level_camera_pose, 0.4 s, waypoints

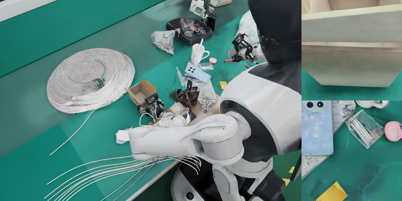R 450 902 922, -65 56 52, 59 -5 80, 120. L -24 1041 684, -60 27 76, 79 0 62, 120. Camera 1106, 0 83 56, 100 0 0
R613726480435556552559495580120 L494760421440527576579500562120

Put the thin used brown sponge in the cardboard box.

L503752408446530578582502556120
